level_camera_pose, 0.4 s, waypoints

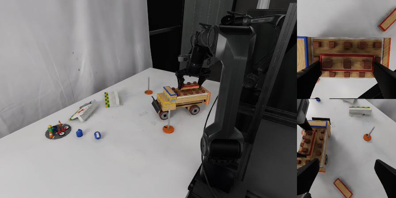R 247 244 937, -69 70 -18, -28 -2 96, 100. L 194 338 781, -7 97 25, 96 0 27, 95. Camera 497, 0 47 88, 100 0 0
R562561484431570482472498596100 L549585445493597525596500527095

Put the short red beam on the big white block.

L548587445493597524596500527054
